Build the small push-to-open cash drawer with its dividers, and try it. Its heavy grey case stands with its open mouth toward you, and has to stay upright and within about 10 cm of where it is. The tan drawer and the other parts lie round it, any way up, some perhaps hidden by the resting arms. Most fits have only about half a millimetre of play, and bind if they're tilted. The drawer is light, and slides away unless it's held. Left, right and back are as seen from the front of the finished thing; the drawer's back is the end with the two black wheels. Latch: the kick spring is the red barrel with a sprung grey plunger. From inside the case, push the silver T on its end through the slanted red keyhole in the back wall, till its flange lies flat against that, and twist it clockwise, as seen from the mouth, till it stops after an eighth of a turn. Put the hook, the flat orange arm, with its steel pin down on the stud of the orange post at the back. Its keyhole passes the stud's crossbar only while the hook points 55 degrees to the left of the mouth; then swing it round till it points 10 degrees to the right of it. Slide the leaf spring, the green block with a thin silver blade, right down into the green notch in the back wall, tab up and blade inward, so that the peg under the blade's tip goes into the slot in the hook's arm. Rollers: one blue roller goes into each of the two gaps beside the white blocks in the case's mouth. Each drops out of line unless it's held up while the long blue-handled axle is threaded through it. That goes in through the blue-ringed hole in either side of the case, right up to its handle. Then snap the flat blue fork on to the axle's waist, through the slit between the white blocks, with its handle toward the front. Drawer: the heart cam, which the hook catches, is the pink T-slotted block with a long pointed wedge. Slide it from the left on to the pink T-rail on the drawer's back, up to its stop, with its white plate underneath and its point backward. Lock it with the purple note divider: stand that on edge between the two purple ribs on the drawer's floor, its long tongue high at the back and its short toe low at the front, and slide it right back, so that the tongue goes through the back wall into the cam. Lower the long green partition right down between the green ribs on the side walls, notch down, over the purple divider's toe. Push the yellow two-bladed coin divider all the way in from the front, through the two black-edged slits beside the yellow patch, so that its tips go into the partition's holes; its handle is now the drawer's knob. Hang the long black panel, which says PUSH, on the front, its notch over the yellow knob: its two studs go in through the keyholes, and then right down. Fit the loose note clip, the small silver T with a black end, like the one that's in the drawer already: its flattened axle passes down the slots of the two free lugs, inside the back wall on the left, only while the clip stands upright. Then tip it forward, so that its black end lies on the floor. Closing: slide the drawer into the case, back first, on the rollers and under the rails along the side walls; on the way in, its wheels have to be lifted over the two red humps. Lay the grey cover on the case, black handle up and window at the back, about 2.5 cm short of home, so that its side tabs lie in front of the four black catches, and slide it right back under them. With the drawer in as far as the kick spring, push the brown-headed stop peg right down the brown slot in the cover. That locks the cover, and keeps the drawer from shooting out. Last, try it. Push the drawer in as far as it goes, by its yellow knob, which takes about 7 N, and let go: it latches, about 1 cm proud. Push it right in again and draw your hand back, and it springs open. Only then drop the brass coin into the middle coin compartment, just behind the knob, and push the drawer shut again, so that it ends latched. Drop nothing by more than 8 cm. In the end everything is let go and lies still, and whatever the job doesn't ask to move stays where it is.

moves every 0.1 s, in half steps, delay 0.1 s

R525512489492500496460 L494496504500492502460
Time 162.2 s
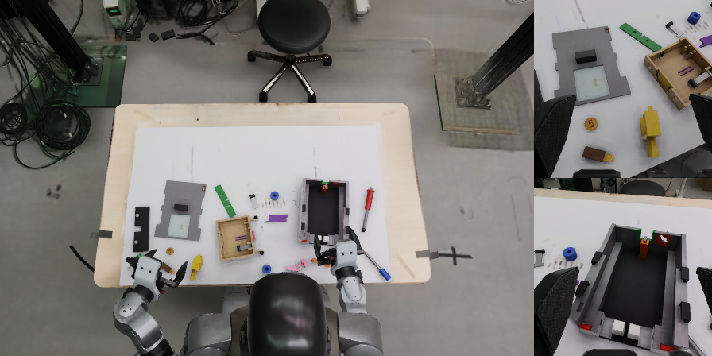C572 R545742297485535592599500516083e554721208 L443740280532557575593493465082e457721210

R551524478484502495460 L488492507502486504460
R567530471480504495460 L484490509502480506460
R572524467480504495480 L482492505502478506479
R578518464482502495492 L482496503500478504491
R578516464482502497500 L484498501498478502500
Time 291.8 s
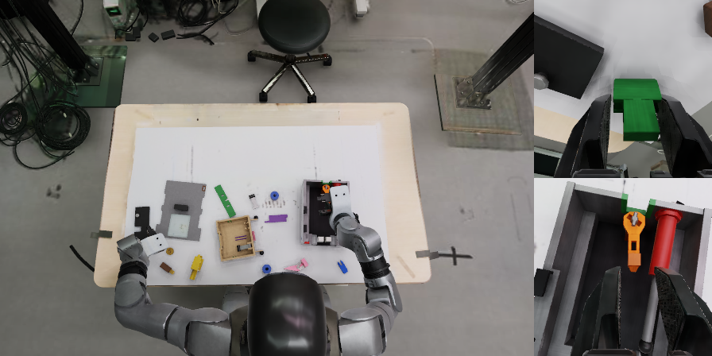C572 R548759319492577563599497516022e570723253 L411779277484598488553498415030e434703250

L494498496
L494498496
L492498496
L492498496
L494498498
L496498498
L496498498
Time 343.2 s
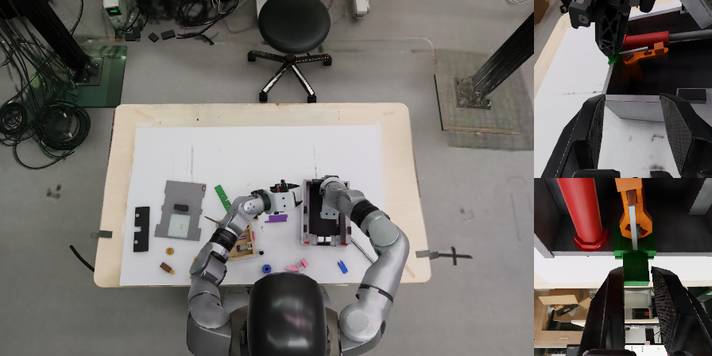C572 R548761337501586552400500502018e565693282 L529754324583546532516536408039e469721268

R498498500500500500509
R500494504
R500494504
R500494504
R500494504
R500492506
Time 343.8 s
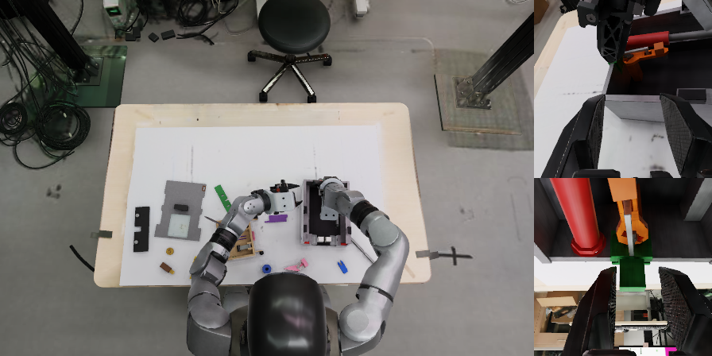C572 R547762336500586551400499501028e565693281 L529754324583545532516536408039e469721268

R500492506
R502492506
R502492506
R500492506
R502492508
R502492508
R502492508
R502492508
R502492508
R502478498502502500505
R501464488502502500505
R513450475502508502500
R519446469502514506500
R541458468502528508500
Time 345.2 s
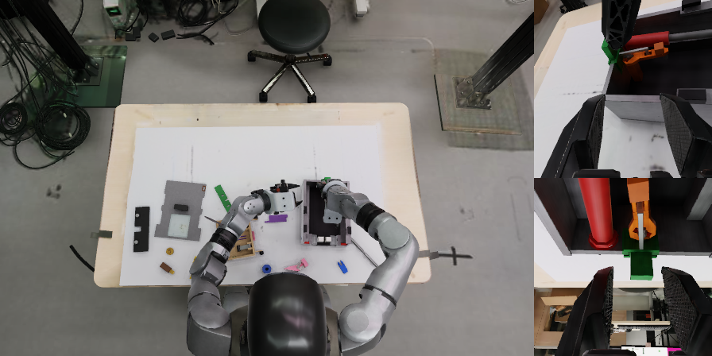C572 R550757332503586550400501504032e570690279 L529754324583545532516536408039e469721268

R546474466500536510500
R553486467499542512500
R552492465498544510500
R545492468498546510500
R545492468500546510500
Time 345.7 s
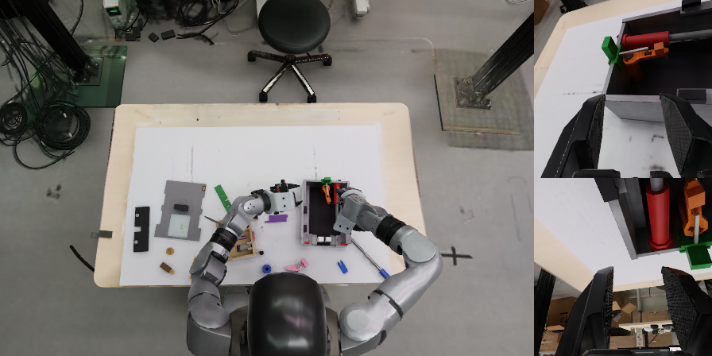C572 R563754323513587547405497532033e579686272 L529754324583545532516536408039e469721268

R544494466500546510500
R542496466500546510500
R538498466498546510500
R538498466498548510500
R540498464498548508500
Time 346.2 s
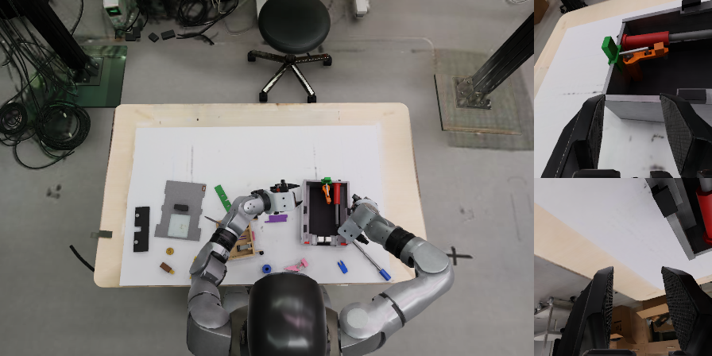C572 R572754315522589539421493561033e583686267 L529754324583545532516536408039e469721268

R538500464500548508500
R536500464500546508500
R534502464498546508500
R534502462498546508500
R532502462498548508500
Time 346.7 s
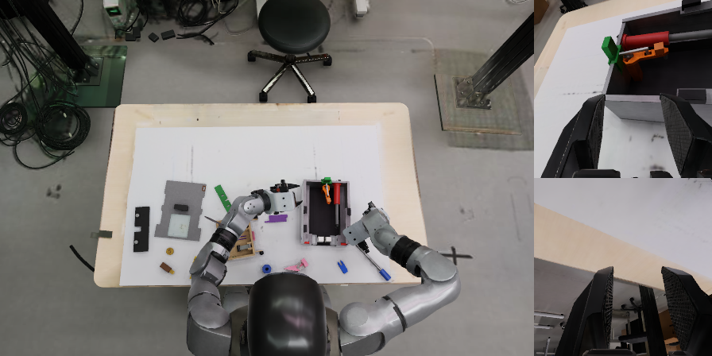C572 R580756306529592527446492584033e586686263 L529754324583545532516536408039e469721268

R532502460498548506500
R530504463498548506500
R530506461498548506500
R528506461498548508500
R526506461498548508500
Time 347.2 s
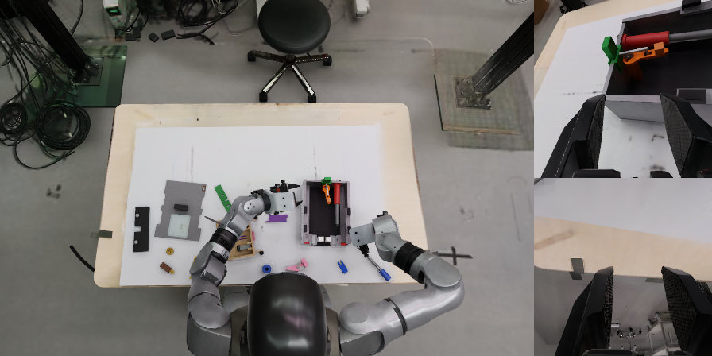C572 R586758297532594514478493597033e588686260 L529754324583545532516536408039e469721268

R526506461498548506500
R524508461498546506500
R526506459498548506500
R524508459498548506500
R522508461498548504500
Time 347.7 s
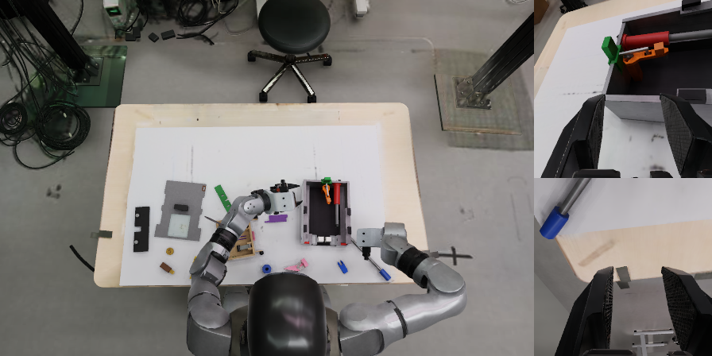C572 R590760288528596501511495599033e589687257 L529754324583545532516536408039e469721268

R518510461498548504500
R518510459496548504500
R514510457496548506500
R512510457498548506500
R508512460498546504500
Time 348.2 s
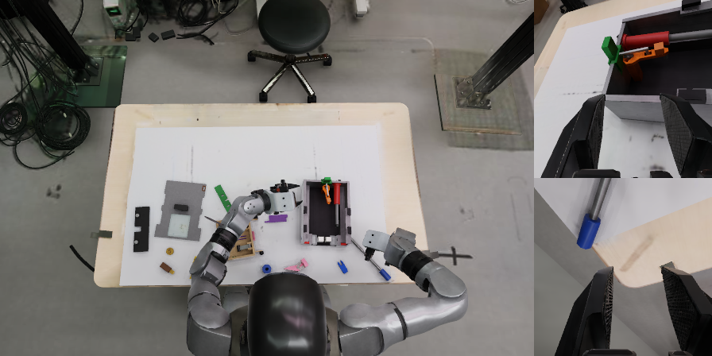C572 R592764279522597490544500590033e589688255 L529754324583545532516536408039e469721268

R504512466498542502500
R503508474498534502500
R497508476496526504500
R497506480498522502500
R497508482498518500500
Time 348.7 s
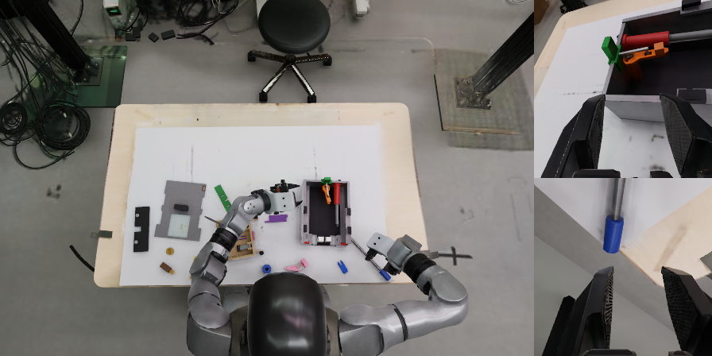C572 R591766273515598484564503576033e590689253 L529754324583545532516536408039e469721268

R495508482498518500500
R497506482498516500500
R497506482496518500500
R499504486498512500500
R504500490498508500500
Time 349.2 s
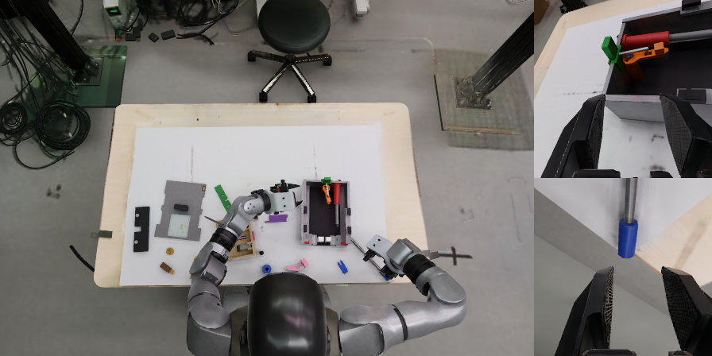C572 R590768270512598482572504569033e590691253 L529754324583545532516536408039e469721268

R506498492
R506496494
R508496494
R508496494
R508498494
R508498494
R508498494
R506498494
R506498494
R508498494
R506498494
R506498494
R507514488
R509528484
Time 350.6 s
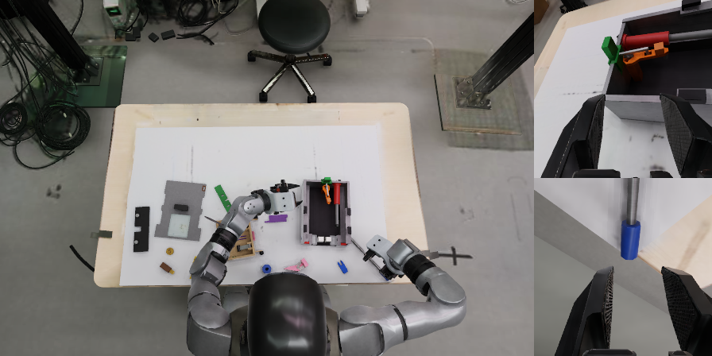C572 R589769270511598481573505568033e590691252 L529754324583545532516536408039e469721268

R509526486
R509522488
R513520487
R511522485
R511516487
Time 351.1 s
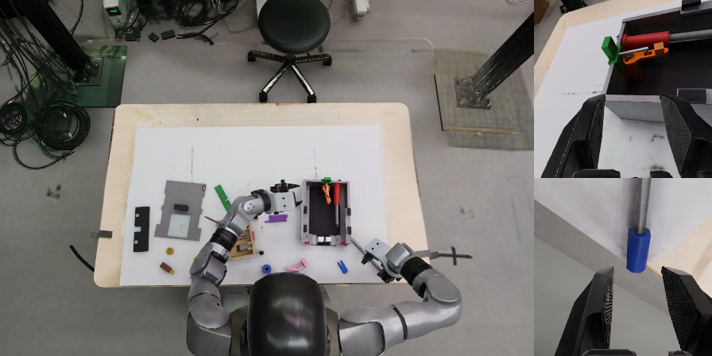C572 R589774268510598481574505567033e589695252 L529754324583545532516536408039e469721268

R512514489
R512514489
R509512488
R510512490
R511512487
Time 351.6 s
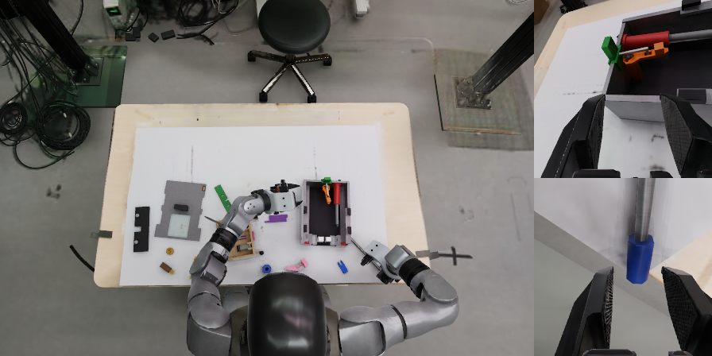C572 R589778267510598481574505567033e589697252 L529754324583545532516536408039e469721268

R511508487
R512504489
R508500492
R508500490
R508500490
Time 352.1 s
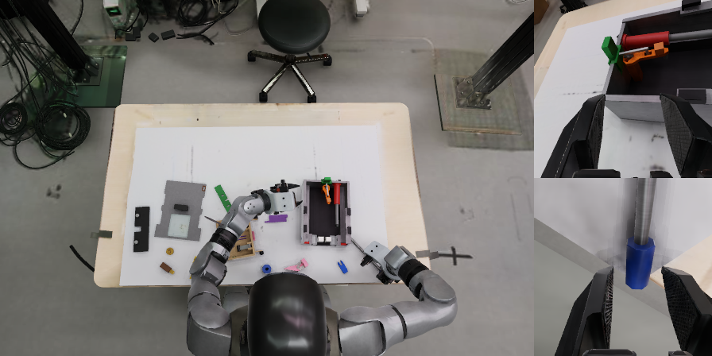C572 R590779267510598482574505567033e589698252 L529754324583545532516536408039e469721268

R508500490
R508500490
R508500490
R508500490
R508500490
R508500490
R508500490
R508500490
R506496492
R506492496
R506496496
R506502498
R506502498
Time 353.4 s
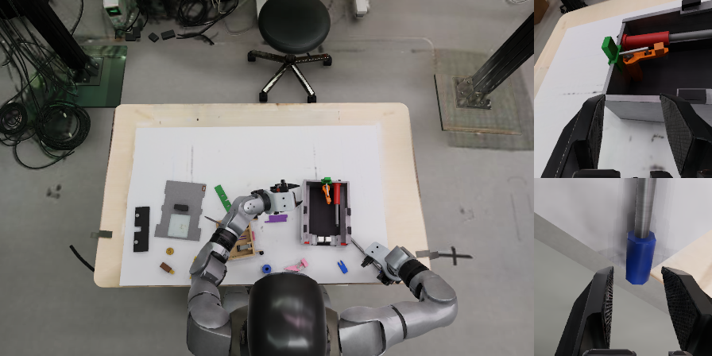C572 R590779266511598481574505567033e589698252 L529754324583545532516536408039e469721268

R504502498
hold
R504500498
R504500496
R504500496
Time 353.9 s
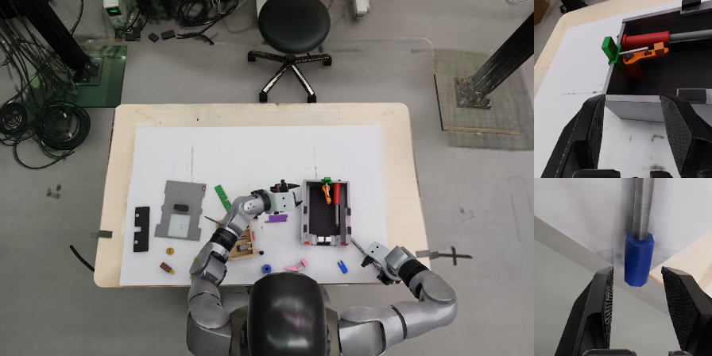C572 R591779267511598481574504567033e589698252 L529754324583545532516536408039e469721268

hold
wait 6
R502498500498500500467
R502498500498500500467
R502498502500498500481
R500500502500498500485
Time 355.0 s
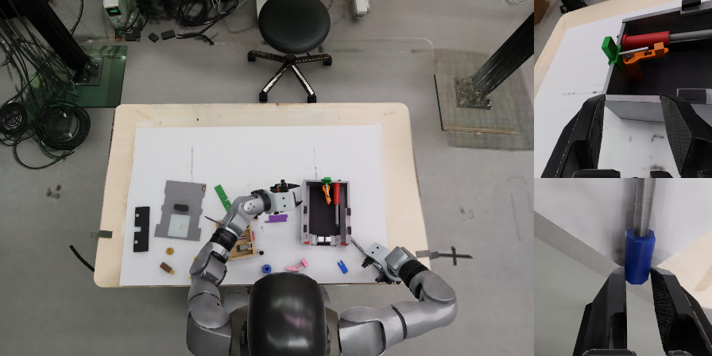C572 R591779266511597480574505567016e589698252 L529754324583545532516536408039e469721268

R500500502500500500485
R500500502500500500485
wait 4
R502482502 L485484473486504505500
R502464502 L471466445472508509500
R525458511506492500490 L481458435466510510500
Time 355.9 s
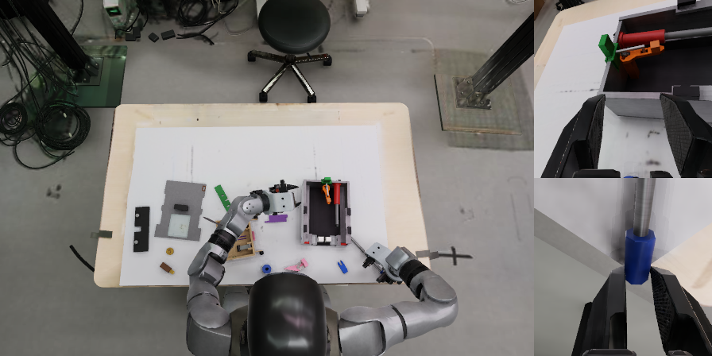C572 R592778266512597480574505567016e589697252 L526753321582549529514532406039e467722268

R545462522512484499490 L499460444466510508500
R545474526514482499490 L502476460472508505500
R553482525516478497490 L504480466472508507500
R565482529518474493490 L510480465468508510500
R555486527516478493490 L511486473474506509500
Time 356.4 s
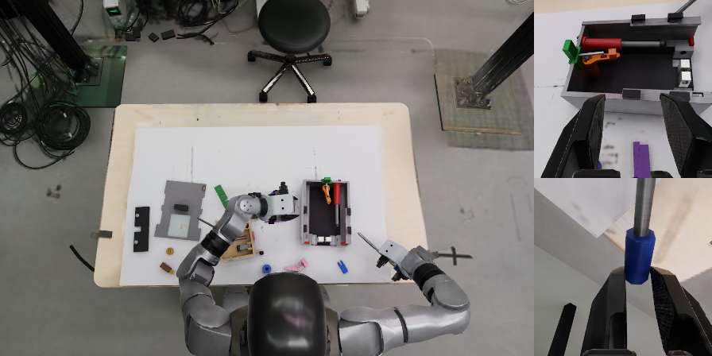C572 R601771270516598489566498575016e591690249 L526746311580558512506512401039e462720268

R550488532518476493490 L517490471470506509500
R550488536520472493490 L525490469467508512500
R552486540524466491490 L539488472461510514500
R550486544525466489490 L543496474457510516500
R538490540525466489490 L553508487457510516500
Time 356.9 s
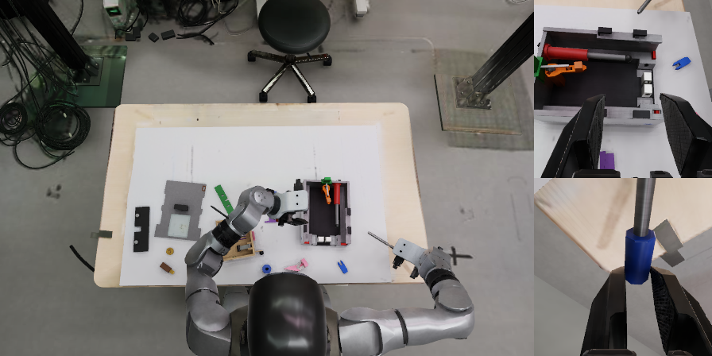C572 R612769277521598507549483586016e591688247 L533741305575565491497490401039e469715274

R532494539525468489490 L564512497461508516500
R517496527518476493490 L546518502471504513500
R511498529518476493490 L514518503484498509500
R506502534520472491490 L494512502492498504500
R494508538523468489490 L496504500
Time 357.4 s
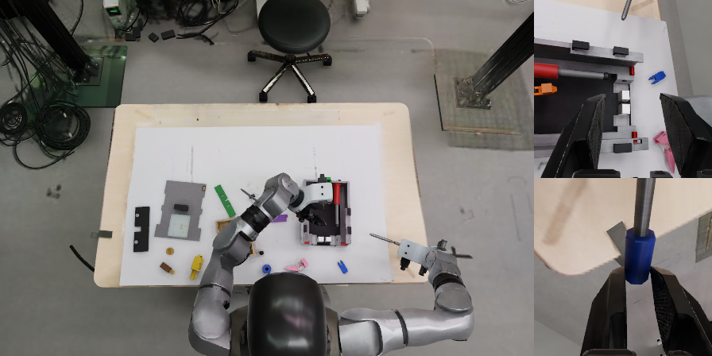C572 R617769285523593529525465590016e591689247 L543743304569567474494469405039e483706280

R484510539525468489490 L496502500
R475516531522472491490
R473518523516478493490
R475518517512484495490
R483512513510488496490
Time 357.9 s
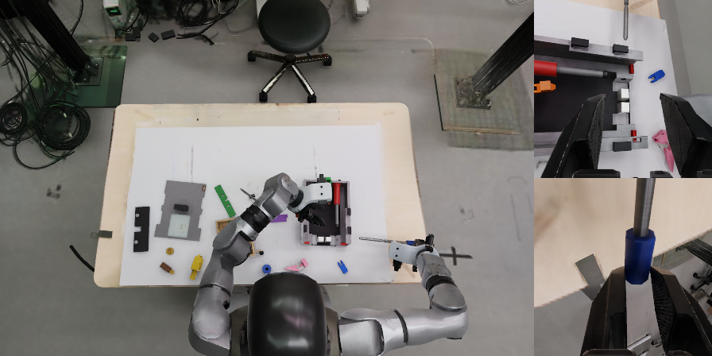C572 R612772291520587546506452588016e591693247 L543743303569568473494468405039e483706280

R490508506506494498490
R494510502
R498512500
R500512500
R504510502
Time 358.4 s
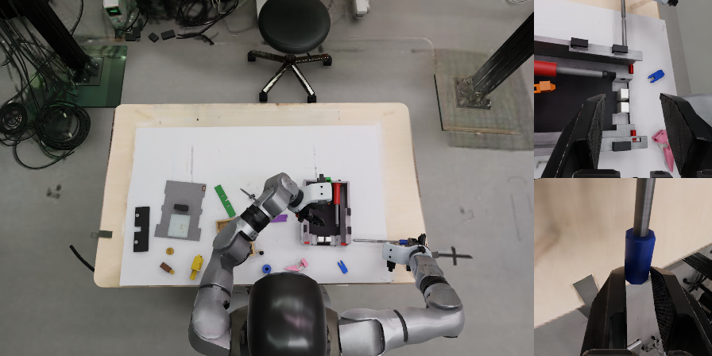C572 R609775293519585549502450586016e590696247 L543743303569568473494468405039e483706280

R502510502
R502510502
R504506504
R504502504
R504498504
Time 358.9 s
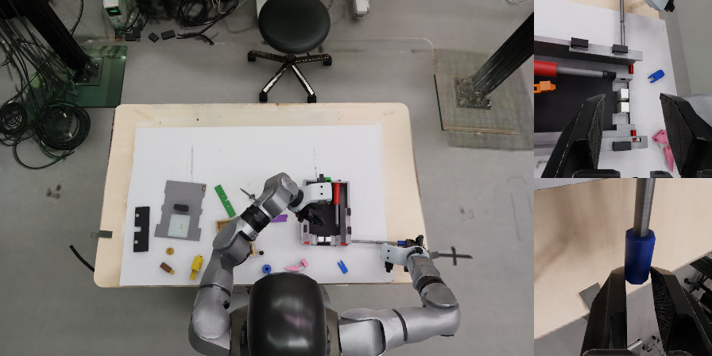C572 R608778292519585549502450587016e590698248 L543743303569568473494468405039e483706280

R502496504
R502498504
R502498504
R502496504
R502496504
R502498504
R502496504
R502496504
R502496504
R502496504
R502496504
R496496504
R492496504
R488496505
R488496505
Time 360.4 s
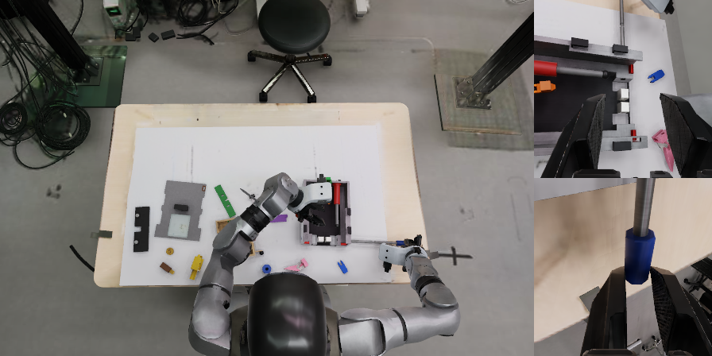C572 R607778292519585549502450587016e590698248 L543743304569568473494468405039e483706280

R494496502
R500496502
R502496502
R504496502
R504496502
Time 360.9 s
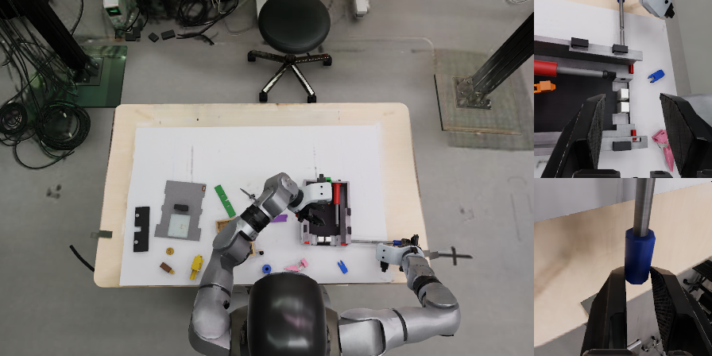C572 R605778293519585549502450586016e590698248 L543743304569568473494468405039e483706280

R504496502
R504496502
R504496502
R504496502
R502496502
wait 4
R498500502
R494500502
R494500502
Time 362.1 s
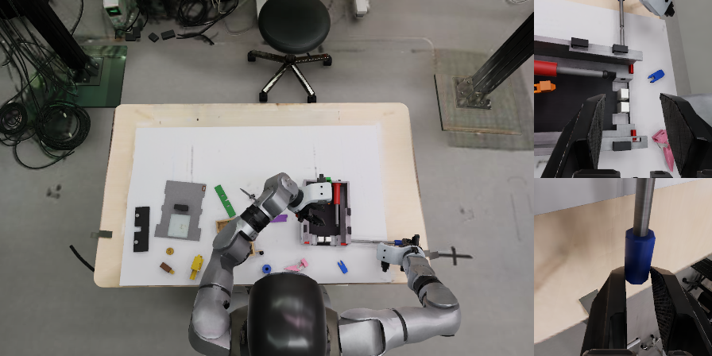C572 R606777293520585549502449586016e590698247 L543743304569568473494468405039e483706280

R490500500
R492498500
R490500502
R488502501
R490502500
